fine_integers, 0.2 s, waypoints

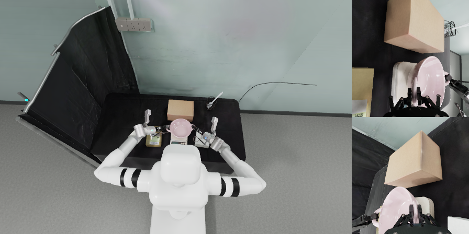R 475 -88 123, 67 60 -45, 10 -66 -74, 9. L 445 117 126, 47 -63 -62, 9 -66 74, 11. Camera -150 8 1377, 49 3 -87, 9 -100 1
47461,-8767,12305,-21375,2644,-8759,868,44467,11695,12577,22634,3543,5263,1050

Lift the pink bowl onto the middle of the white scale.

47172,-7965,11774,-21375,2622,-8736,0,44247,12423,11952,22641,3614,5196,0
